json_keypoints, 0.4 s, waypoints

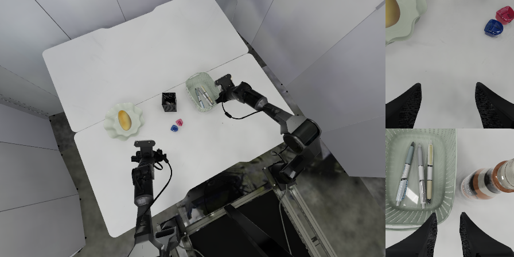R 472 -215 132, 41 -5 -91, 11 -99 10, 24. L 355 234 149, 44 -10 -89, -36 -93 -7, 60. Camera 204 111 924, 21 -12 -97, -43 -90 2
{"right": {"points": [422.9, -209.5, 241.6, 469.3, -193.1, 129.9, 473.9, -237.0, 134.3]}, "left": {"points": [302.1, 246.8, 256.5, 340.3, 197.0, 146.6, 369.6, 271.6, 152.3]}}

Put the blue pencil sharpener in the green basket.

{"right": {"points": [286.3, -295.9, 289.9, 347.6, -271.2, 187.2, 349.3, -317.0, 187.4]}, "left": {"points": [415.6, 127.7, 200.5, 400.5, 79.0, 83.8, 467.3, 131.6, 84.2]}}
